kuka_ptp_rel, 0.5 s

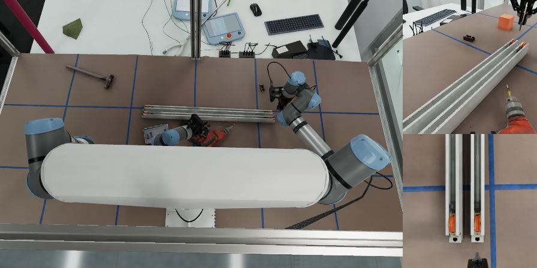R joints 63 -74 91 -82 130 -53, 573 -507 116, -1 1 -100, 100 -1 -1, 11. L joints -19 -131 -82 -148 -78 -27, 447 -80 120, 50 -61 -61, -77 -64 1, 21. Camera -187 -30 1598, 36 -1 -93, 1 -100 2

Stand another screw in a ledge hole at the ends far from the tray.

R: PTP_REL {A1 -0.28, A2 0.13, A3 -0.51, A4 0.72, A5 0.14, A6 0.32}
R: GRIP(0.1)
L: GRIP(20.5)
